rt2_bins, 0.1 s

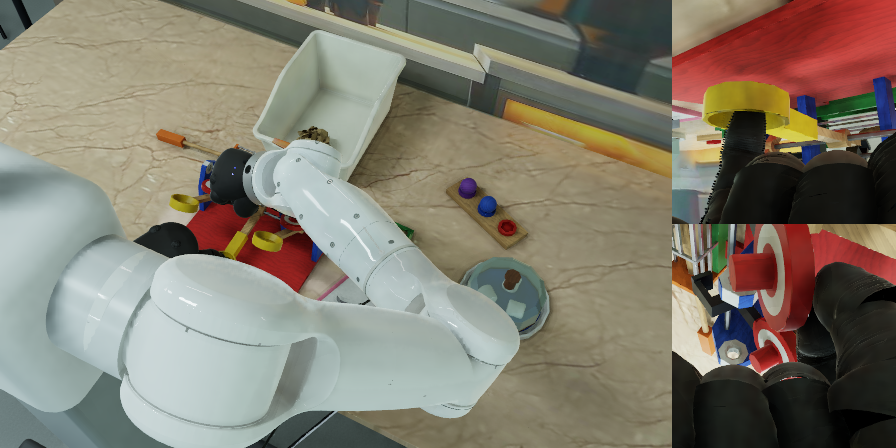R 369 29 99, 1 5 -100, -36 -93 -5, 0, tips -14 -138 187, -12 -149 181, -18 -125 116, -7 -127 104, 11 -118 94. L 253 42 38, 15 -58 -80, 96 -11 26, 50, tips -24 122 213, -18 178 196, -20 130 109, -8 128 98, 9 125 91. Camera -151 -400 964, 52 26 -81, 44 -90 0

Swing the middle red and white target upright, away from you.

0 134 128 133 128 128 128 255 128 128 128 128 128 128 128 128 128 128 128 128 128 128 128 128 128 128 128 128 128 111 128 128 128 128 128 128 128 128 128 128 128 128 128 128 128
